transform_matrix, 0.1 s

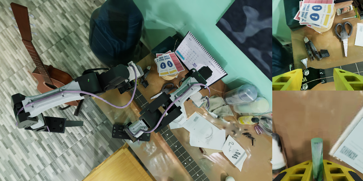R 228 -493 36, -12 -11 -99, -79 61 3, 11. L 250 -216 210, 37 -55 -75, -84 -55 0, 40. Camera 53 -250 1044, 17 2 -99, 10 -99 0
right matrix: -0.599 -0.792 -0.115 0.228 -0.786 0.610 -0.107 -0.493 0.155 0.027 -0.988 0.036; gripper: 0.011
left matrix: 0.408 -0.835 0.368 0.250 -0.624 -0.550 -0.555 -0.216 0.666 -0.003 -0.746 0.210; gripper: 0.040

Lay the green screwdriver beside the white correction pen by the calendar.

right matrix: -0.602 -0.791 -0.112 0.234 -0.781 0.612 -0.122 -0.494 0.165 0.014 -0.986 0.023; gripper: 0.004
